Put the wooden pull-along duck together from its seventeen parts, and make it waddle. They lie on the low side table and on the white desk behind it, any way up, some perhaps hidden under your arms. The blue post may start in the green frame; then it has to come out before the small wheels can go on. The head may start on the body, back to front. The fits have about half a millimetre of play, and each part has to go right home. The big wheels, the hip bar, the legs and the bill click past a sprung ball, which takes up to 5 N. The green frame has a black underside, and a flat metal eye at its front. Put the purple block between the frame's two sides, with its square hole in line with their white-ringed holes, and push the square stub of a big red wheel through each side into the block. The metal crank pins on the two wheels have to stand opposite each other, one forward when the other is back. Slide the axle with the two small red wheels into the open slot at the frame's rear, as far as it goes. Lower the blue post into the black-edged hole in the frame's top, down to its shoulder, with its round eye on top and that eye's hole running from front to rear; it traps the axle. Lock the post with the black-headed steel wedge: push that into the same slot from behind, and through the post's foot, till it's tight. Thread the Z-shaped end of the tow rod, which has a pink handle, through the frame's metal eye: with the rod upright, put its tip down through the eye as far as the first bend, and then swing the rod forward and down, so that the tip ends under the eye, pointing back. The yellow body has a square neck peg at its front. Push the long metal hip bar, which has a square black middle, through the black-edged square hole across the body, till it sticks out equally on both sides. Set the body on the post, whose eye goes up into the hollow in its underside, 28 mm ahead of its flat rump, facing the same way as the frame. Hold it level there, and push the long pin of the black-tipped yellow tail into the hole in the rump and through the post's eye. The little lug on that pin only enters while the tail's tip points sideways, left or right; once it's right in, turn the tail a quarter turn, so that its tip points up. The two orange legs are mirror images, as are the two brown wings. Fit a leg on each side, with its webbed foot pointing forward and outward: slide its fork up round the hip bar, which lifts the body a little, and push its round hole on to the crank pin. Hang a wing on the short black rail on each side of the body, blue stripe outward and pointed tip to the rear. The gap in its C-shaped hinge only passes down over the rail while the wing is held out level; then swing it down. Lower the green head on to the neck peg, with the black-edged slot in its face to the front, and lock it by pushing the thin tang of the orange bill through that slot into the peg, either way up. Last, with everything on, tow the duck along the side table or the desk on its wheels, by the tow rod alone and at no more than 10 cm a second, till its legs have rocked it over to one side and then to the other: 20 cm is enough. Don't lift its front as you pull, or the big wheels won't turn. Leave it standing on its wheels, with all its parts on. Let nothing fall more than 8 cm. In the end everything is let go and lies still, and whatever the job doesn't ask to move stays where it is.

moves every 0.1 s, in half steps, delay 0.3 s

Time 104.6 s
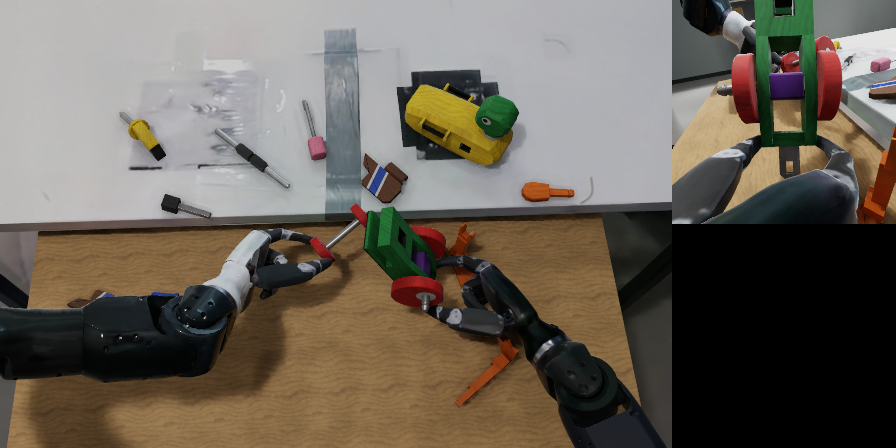C565 R533724328403520511514515598052e591694238 L496713336591514538460546579038e412662288

L496502498
L496502498
hold
hold
hold
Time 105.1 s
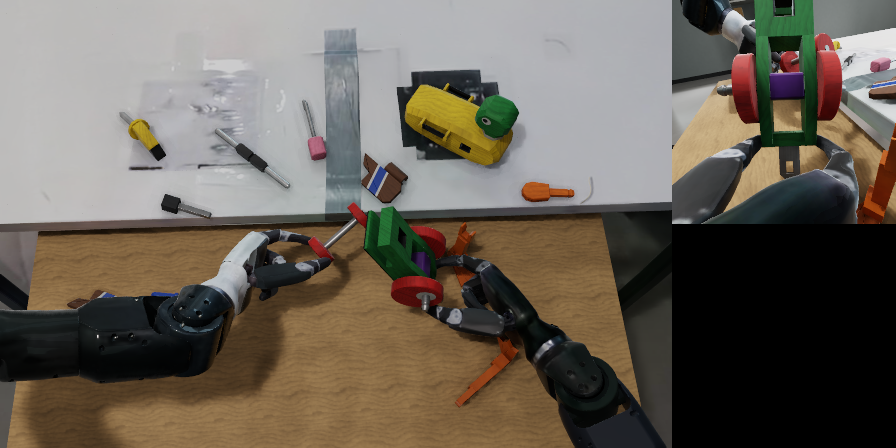C565 R533724328403520511514515598052e591694238 L496712336591513539460548578038e411663288

hold
L500490498491494489490
L500480494482488477490
L498474494478486474490
L495474492478488474490
L496474494478488474490
